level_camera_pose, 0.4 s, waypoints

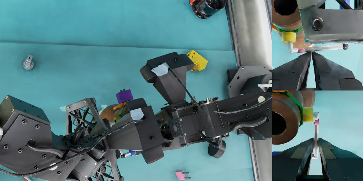R 261 556 63, 2 100 2, 93 -2 37, 4. L 171 568 48, 54 82 20, 36 -1 -93, 0. Camera 696, 36 90 23, 93 -37 0
R565639266502600502593498537004 L543642262554582520536499407000

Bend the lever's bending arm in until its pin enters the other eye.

R565639266501600502593498537000 L541642261555581520536499407000
